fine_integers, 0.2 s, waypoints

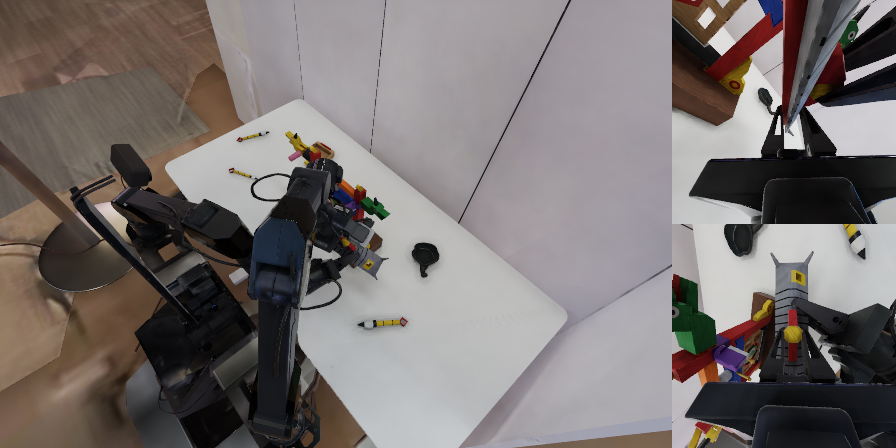R 335 -142 180, 33 -18 -93, -92 -30 -27, 22. L 344 -167 132, 99 -15 0, -8 -51 86, 24. Camera 30 -471 900, 37 43 -82, 76 -65 0
33484,-14230,17974,-24177,18259,-5757,2241,34391,-16726,13230,16287,7622,14897,2378

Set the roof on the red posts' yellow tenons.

33497,-14213,17967,-24181,18263,-5751,3385,34523,-16661,13073,16299,7600,14939,0
